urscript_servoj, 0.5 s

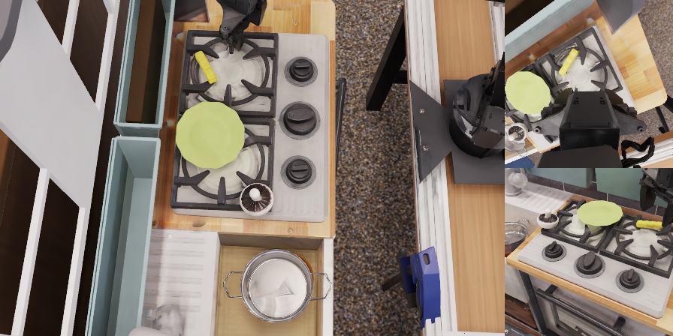R joints -18 14 9 4 63 8, 330 -98 99, 5 4 -100, -48 -87 -6, 45. Camera 298 341 791, 2 -33 -94, -100 -5 0
servoj([-0.3120, 0.2407, 0.1650, 0.0714, 1.1065, 0.1483])
rq_move(52)

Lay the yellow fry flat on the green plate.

servoj([-0.2683, 0.3470, 0.1342, 0.1720, 0.9374, 0.6772])
rq_move(124)
